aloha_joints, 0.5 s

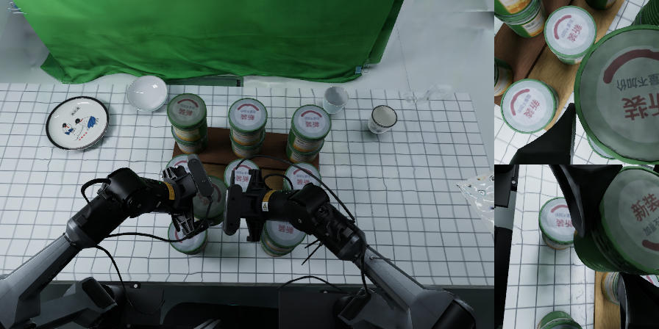R joints 46 78 -65 14 43 -57, 206 -8 221, 20 57 -80, 97 1 25, 0. L joints -41 75 -69 -8 65 24, 208 73 221, 19 -38 -91, -89 -45 0, 94. Camera 12 -29 938, 38 0 -93, 4 -100 2
[-0.707, 1.302, -1.203, -0.138, 1.131, 0.421, 0.95, 0.801, 1.361, -1.129, 0.252, 0.751, -0.998, 0.00]

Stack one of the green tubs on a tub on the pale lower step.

[-0.594, 1.319, -1.300, -0.009, 1.100, 0.061, 0.54, 0.633, 1.693, -1.523, 0.567, 0.900, -1.528, 0.00]
